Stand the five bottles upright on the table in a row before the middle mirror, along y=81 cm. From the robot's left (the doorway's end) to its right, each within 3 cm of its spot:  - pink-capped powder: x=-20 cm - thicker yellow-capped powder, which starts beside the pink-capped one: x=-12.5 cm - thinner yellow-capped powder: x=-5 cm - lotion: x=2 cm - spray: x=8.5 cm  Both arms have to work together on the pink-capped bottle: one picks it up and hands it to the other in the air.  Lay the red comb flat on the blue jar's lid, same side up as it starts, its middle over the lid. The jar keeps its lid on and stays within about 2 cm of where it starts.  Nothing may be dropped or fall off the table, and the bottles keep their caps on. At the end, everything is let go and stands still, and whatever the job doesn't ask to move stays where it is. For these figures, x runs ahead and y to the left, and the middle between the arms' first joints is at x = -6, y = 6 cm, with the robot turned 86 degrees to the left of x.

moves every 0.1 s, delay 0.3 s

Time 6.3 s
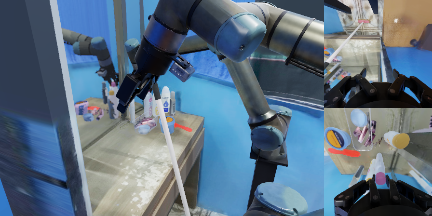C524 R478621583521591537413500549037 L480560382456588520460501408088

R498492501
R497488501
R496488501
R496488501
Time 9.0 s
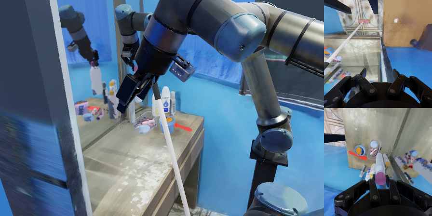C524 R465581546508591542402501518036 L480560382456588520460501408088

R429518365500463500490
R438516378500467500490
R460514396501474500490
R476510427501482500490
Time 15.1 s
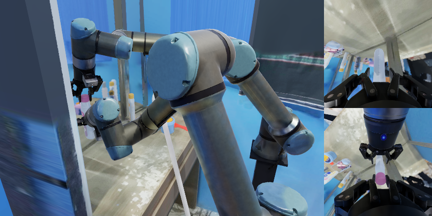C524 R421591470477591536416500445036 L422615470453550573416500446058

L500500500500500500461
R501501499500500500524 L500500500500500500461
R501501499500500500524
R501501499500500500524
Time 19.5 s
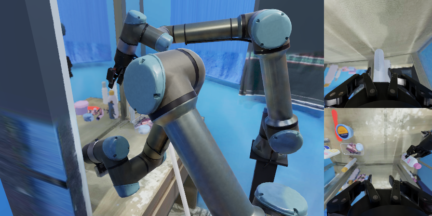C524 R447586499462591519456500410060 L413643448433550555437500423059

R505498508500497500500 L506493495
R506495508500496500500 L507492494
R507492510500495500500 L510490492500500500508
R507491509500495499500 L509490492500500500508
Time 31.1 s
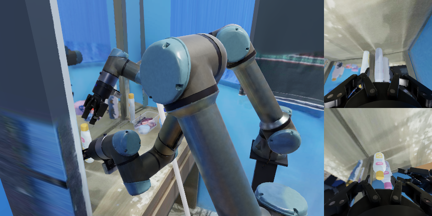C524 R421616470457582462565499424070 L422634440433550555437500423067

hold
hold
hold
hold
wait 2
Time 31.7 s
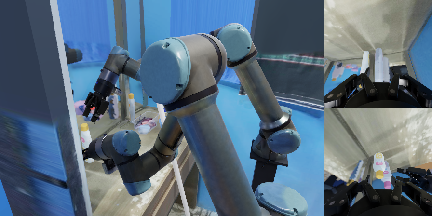C524 R421614471457582462565499424070 L422634440433550555437500423067

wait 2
R502501514501504500500
R509501551501515499500
R521501600502530498500
R538500641501543498500
R529500599501530499500
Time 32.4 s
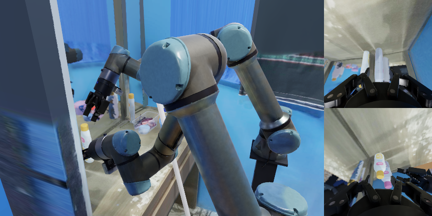C524 R422614474456582464563500422070 L422634440433550555437500423067

R541498605500534500500
R556498614500539501500
R552499600500534501500
R552498582500530502500
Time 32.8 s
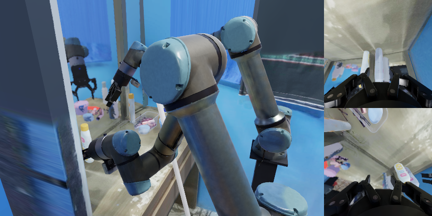C524 R432614514447584486526500403070 L422634440433550555437500423067

R550499569500527502500
R553499570500528502500
R524499530500512501500
R506500507500503500500
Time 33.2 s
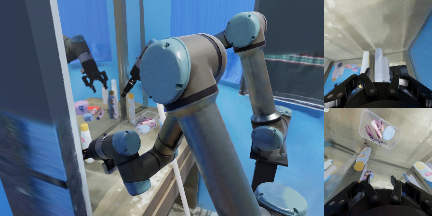C524 R451613548444583509484500401070 L422634440433550555437500423067

hold
hold
hold
hold
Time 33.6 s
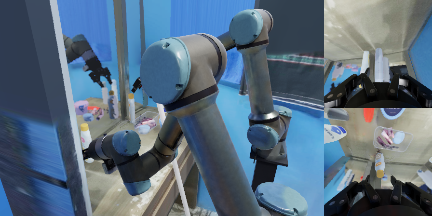C524 R461613561446582519468500405070 L422634440433550555437500423067

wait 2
R496504501500500500488
R493509502500500500488
R490513503500500500488
R491514504
R490514503
R491514503
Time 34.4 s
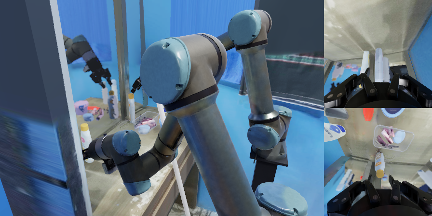C524 R459614561446582519468500405058 L422634440433550555437500423067

R490515503
R491514503
R494510502
R495509502
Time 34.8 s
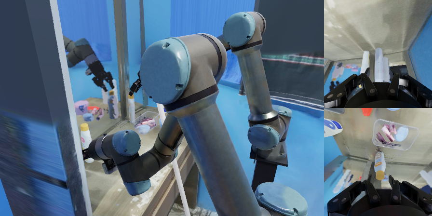C524 R456619562446582519467500405058 L422634440433550555437500423067

R494509502
R493511502
R496507501500500500460
R499504501500500500460
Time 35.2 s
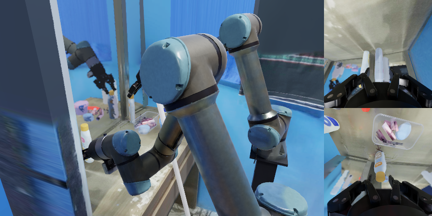C524 R454622563446582519467500405058 L422634440433550555437500423067

R500502500500500500460
R500502500500500500460
R500502500500500500463
R500502500499500500463
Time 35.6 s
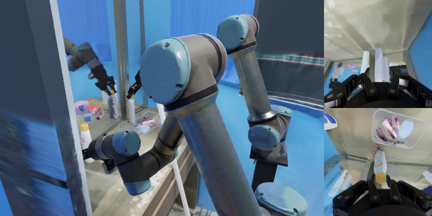C524 R452623563446582519467500405039 L422634440433550555437500423067

R500497500499500499463
R500491500
R500486501
R500483500
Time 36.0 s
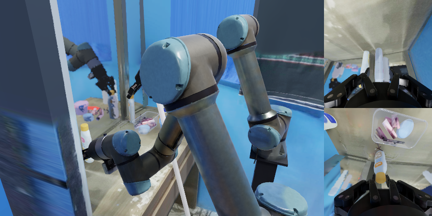C524 R452623563446582519468500405037 L422634440433550555437500423067

R500484500
R501483500
R500489500
R500494500
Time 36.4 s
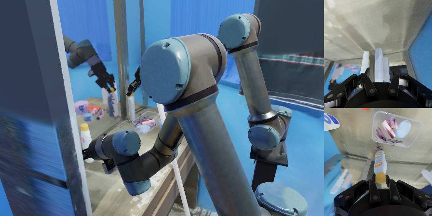C524 R452619563446582518467500405037 L422634440433550555437500423067

hold
hold
hold
R487501480500494500490
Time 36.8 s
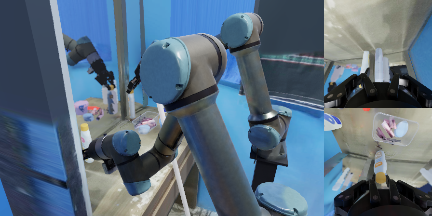C524 R452615563446582518467500405037 L422634440433550555437500423067

R456504426500477499490
R425507356500456499490
R443507384500465499490
R451506367500462500490
R462506361500463501490
R468506378499467501490
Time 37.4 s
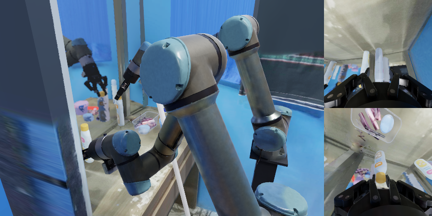C524 R436616533444583500499500400037 L422634440433550555437500423067

R487505429499482500490
R496503476500493500490
R497502481500495500490
R500503501
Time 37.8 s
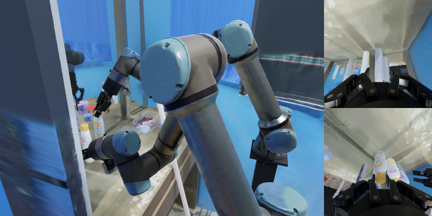C524 R423617490447582478539500408037 L422634440433550555437500423067

R501503501
R500503500
R500503501
R500503501
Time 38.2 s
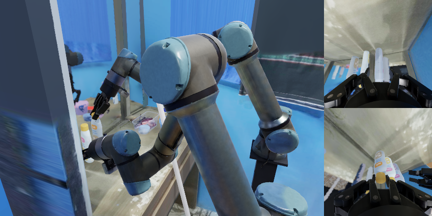C524 R422617484448582475544500410037 L422634440433550555437500423067

R500503501
R500503501
R500503501
R500502500
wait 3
R500505500
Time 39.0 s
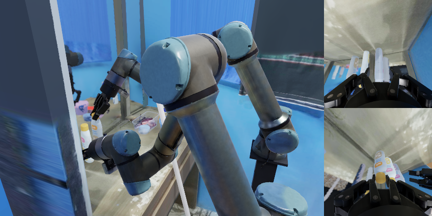C524 R422618484449582475544500410037 L422634440433550555437500423067

R500510500
R501513500
R501513500
R500510500
R500509500
R500504500500500500520
R501502500500500500520
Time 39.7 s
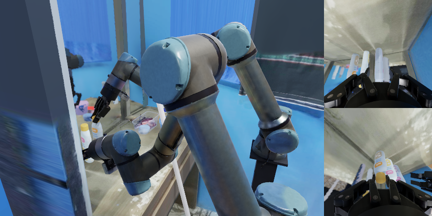C524 R423622484449582475544500410037 L422634440433550555437500423067

R501502500500500500520
R501502500500500500514
R504496502
R507491503
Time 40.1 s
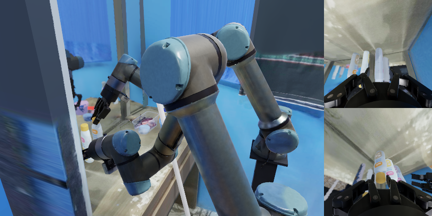C524 R422623484448582475544500410048 L422634440433550555437500423067

R509487504
R508485504
R508485504500500500508
R509485504500500500508
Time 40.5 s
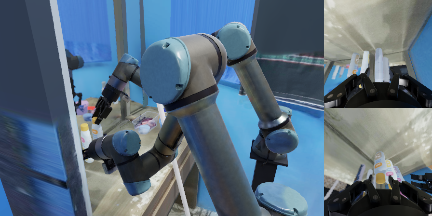C524 R424622485449582475544500410056 L422634440433550555437500423067

R509485504500500500508
R509485505
R505489503
R503494501
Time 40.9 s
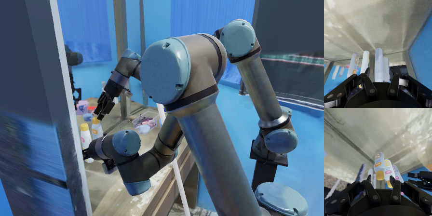C524 R427618486449582475544500410064 L422634440433550555437500423067

hold
hold
R500498500
R500498500
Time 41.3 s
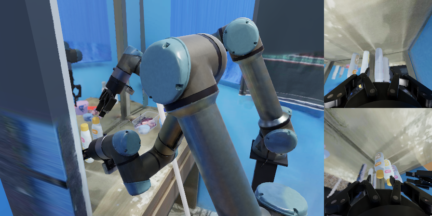C524 R428615487449582475544499410064 L422634440433550555437500423067

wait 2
R503500509501503500500
R513505532502511499500
R528511565502523499500
R547516594503535499500
R567518613503544500500
R588518621503551502500
R606516619503555504500
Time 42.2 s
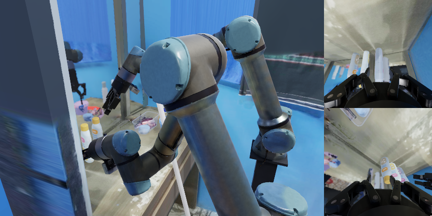C524 R435618502446583486527501404064 L422634440433550555437500423067

R573509573502536503500
R579507564503535505500
R593505562504539507500
R626506572505551510500
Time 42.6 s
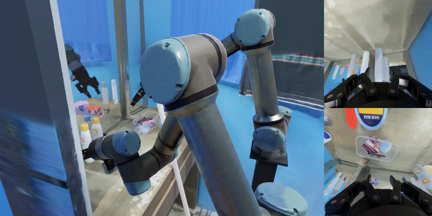C524 R466624544447581524465505406064 L422634440433550555437500423067

R612502551505543509500
R589501532504533508500
R557500517503521505500
R525499506501509503500
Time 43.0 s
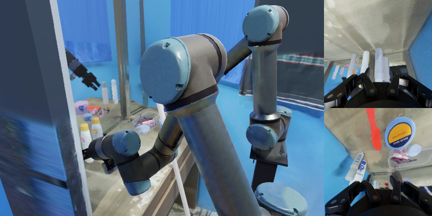C524 R501626566460575552424504436064 L422634440433550555437500423067

R506500501
hold
hold
hold
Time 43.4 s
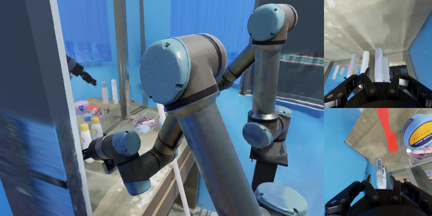C524 R520626573469571563410500456064 L422634440433550555437500423067

R499504504
R497508507
R496511510
R495510510
R495510510
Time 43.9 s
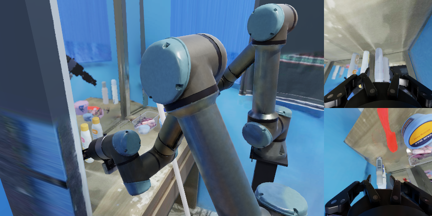C524 R520626573469571563410500456064 L422634440433550555437500423067

R495510510
R495510510
R495510510
R495510509
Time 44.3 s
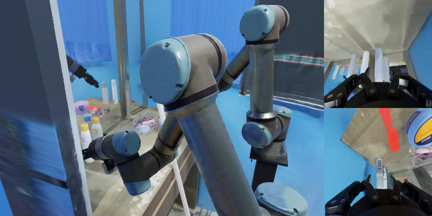C524 R518630577469571563410500456064 L422634440433550555437500423067

R495510510
R495510510
R495510510
R495510509
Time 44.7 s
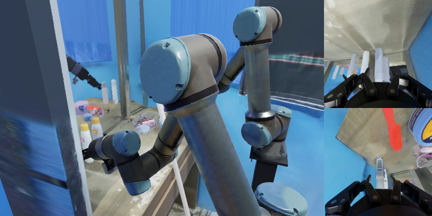C524 R517634580469571563410500456064 L422634440433550555437500423067

R495510510
R496507507
R497507506
R497506506
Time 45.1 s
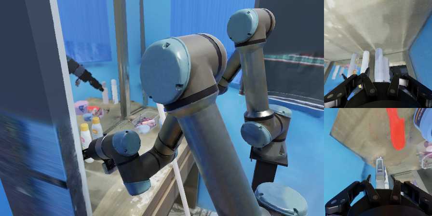C524 R515637583469571563410500456064 L422634440433550555437500423067

R497507507
R498503504500500500460
R499501502500500500460
R499500501500500500460
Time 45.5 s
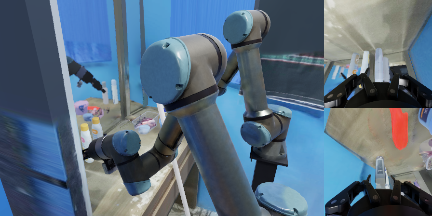C524 R514640585469571563410500456064 L422634440433550555437500423067

R499500501500500500460
R499500501500500500463
R499500501500500500463
R499495501500500500463
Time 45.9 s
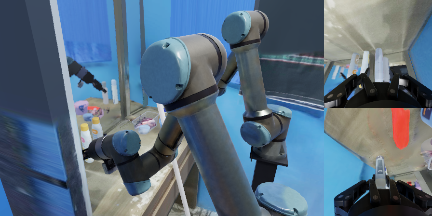C524 R514640586469571563410500456037 L422634440433550555437500423067

R500489500
R500484500
R500482500
R500483500
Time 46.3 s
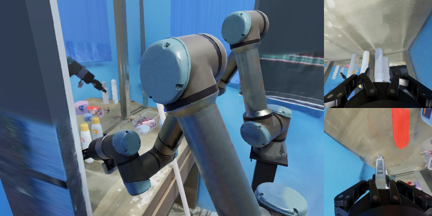C524 R513640586469571563410500456036 L422634440433550555437500423067

R500482500
R500488500
R500493500
hold
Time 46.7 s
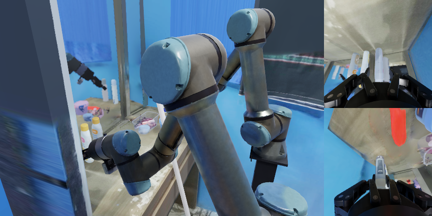C524 R514634586469571563410500456036 L422634440433550555437500423067

hold
hold
hold
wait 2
R472490491500492500490
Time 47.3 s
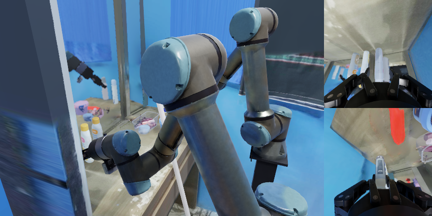C524 R514632586469571563410500456036 L422634440433550555437500423067

R412464465500474500490
R361436433500458500490
R398450445500468500490
R435463455501478500490
R478488482500492500490
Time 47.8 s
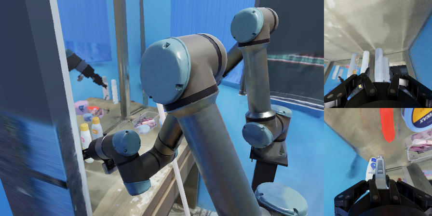C524 R495625579458571556420500440036 L422634440433550555437500423067

R481488486500494501490
hold
hold
hold
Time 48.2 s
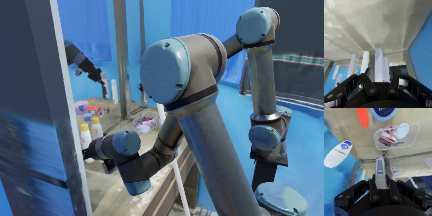C524 R472612564444571543439500421036 L422634440433550555437500423067

hold
R488506491500498500490
R458520466500494500490
R423540431500489500490
R406555403500486500490
R438539431500491499490
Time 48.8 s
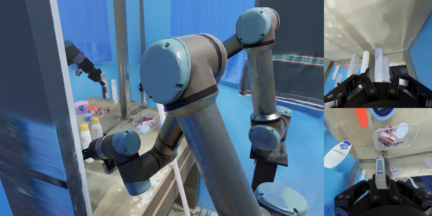C524 R469613562443571542440500420036 L422634440433550555437500423067

R451537434500492499490
R468527451500495500490
R472523457500495500490
R493507490
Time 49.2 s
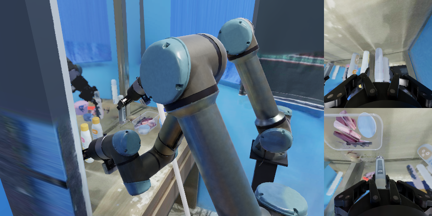C524 R443628535439571534451500413036 L422634440433550555437500423067

hold
hold
hold
R500506500
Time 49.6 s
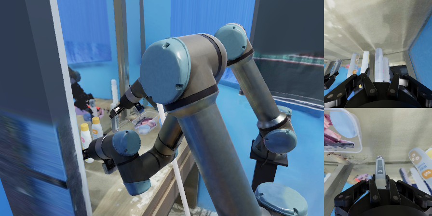C524 R435634523437571532455500411036 L422634440433550555437500423067

R500510500
R500513500
R500514500
R500512500
R501510500
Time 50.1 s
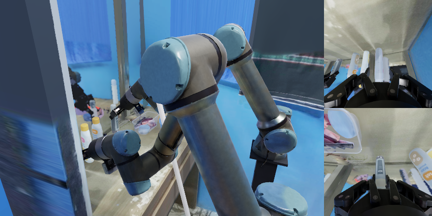C524 R435636523437571532455500411036 L422634440433550555437500423067

R501506499500500500520
R501503499500500500520
R501502499500500500520
R501502499500500500515
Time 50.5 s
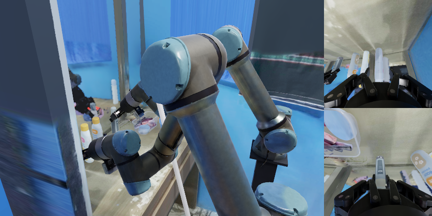C524 R435639523437571532455500411036 L422634440433550555437500423067

R504497498
R507493496
R509489495
R509487494
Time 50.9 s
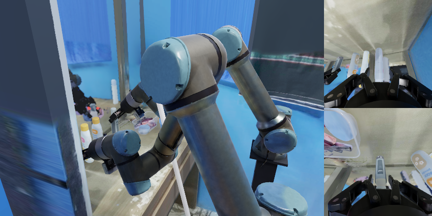C524 R435640523437571532455500411056 L422634440433550555437500423067

R509487495
R509488494
R509488495
R509488494
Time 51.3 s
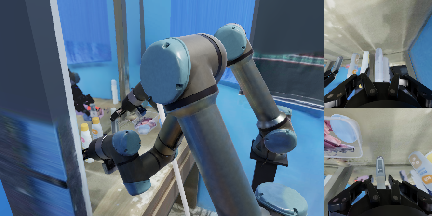C524 R438636522437571532455500411056 L422634440433550555437500423067

R509487495500500500508
R509487495500500500508
R509488495500500500508
R509488494
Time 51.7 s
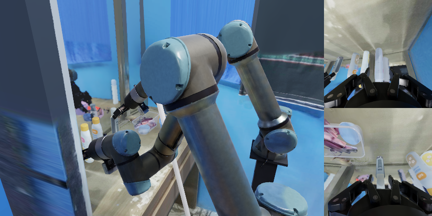C524 R441632521437571532455500411057 L422634440433550555437500423067

R509488494
R509487494
R506492496
R503496498
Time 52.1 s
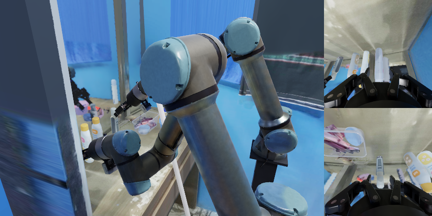C524 R445628519437571532455500411065 L422634440433550555437500423067

hold
hold
hold
hold
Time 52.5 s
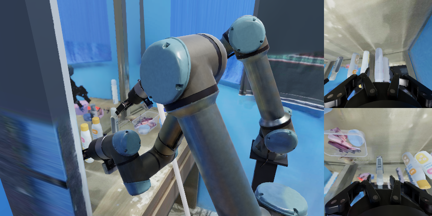C524 R446626518437571532455500411065 L422634440433550555437500423067

R509502518501505501500
R535505565504518503500
R576507620509535507500
R562504594507528506500
R587502600509533507500
R609498599510537508500
R598499585508533507500
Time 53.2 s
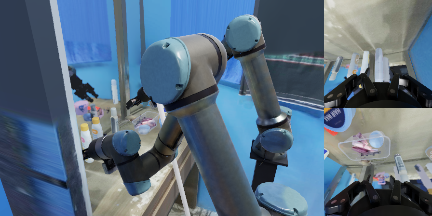C524 R462627544444565551434502425065 L422634440433550555437500423067

R585496557507527506500
R560496534505518504500
R551497528505515503500
R512498506501504501500
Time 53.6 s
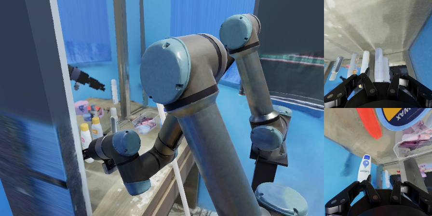C524 R495627575465554576410502457065 L422634440433550555437500423067

hold
hold
hold
hold
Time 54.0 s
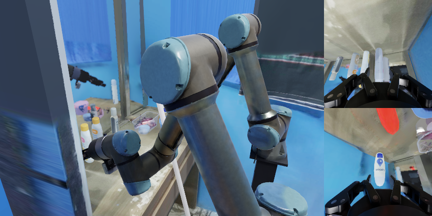C524 R509626582475550583404500471065 L422634440433550555437500423067

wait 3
R498503505500499500514
R497506510500499500514
R496509514500499500513
R497510513
